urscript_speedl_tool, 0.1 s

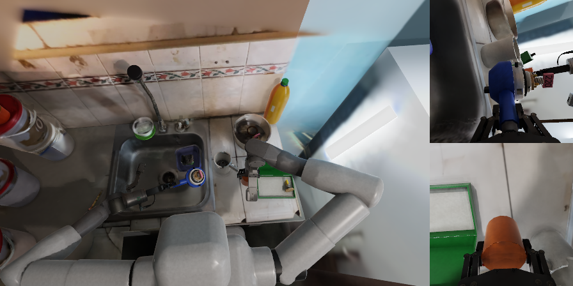R 131 964 308, 0 100 -1, -100 0 2, 57. L -188 965 282, 88 26 41, 34 -93 -13, 24. Camera 1238, -2 89 45, 100 2 0

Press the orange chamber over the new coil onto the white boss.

speedl(in_tool([-0.001, 0.000, -0.058, 0.00, 0.00, 0.00]), a=5) # right
rq_move(199) # right
speedl(in_tool([0.000, 0.000, 0.000, 0.00, 0.00, 0.00]), a=5) # left
rq_move(255) # left
